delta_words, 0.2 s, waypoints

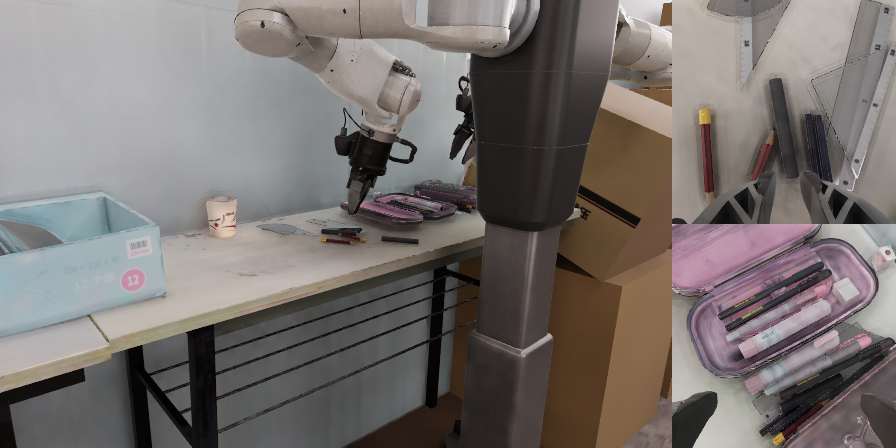R 320 173 1302, -46 89 -7, -14 0 99, 82. L 44 251 1061, -26 95 15, 38 -4 92, 15. Camera 315, 0 26 97, 100 -1 0

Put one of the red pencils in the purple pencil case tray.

R right 0 L left 11 down 4 near 18 tipnear 1 ccw 2 tipright 1 open 1
